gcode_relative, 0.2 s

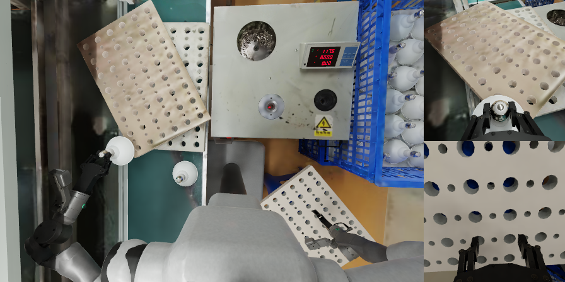R -130 -458 -149, 0 0 -100, 74 68 0, 59. L 188 470 221, 81 -15 -56, -18 -98 0, 28. Camera 294 29 818, -6 10 -99, 5 -99 -10

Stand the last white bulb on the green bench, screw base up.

T1 G91 G1 X0.0 Y0.0 Z0.0 A0.0 B0.0 C0.0 S60.2
T2 G91 G1 X-52.5 Y-11.8 Z-5.0 A0.3 B-0.2 C-2.1 S0.0
